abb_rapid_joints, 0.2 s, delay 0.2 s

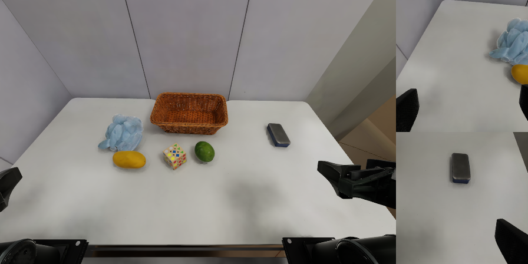R joints 2 11 -24 -5 57 3, 137 -307 228, 76 0 -65, 2 -100 2, 94. L joints 4 0 -27 10 66 -9, 100 345 238, 79 28 -55, 28 -96 -8, 100. Camera 0 -10 483, 66 -3 -75, -1 -100 2
T_ROB_R: MoveAbsJ [2.0,10.6,-24.0,-4.6,57.5,3.1], vmax, fine, tool0;
T_ROB_R: g_MoveTo 93.9;
T_ROB_L: MoveAbsJ [4.1,0.0,-26.9,10.1,66.0,-8.6], vmax, fine, tool0;
T_ROB_L: g_MoveTo 99.8;

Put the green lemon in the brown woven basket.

T_ROB_R: MoveAbsJ [21.1,52.9,-23.6,-8.1,27.7,12.1], vmax, fine, tool0;
T_ROB_R: g_MoveTo 92.8;
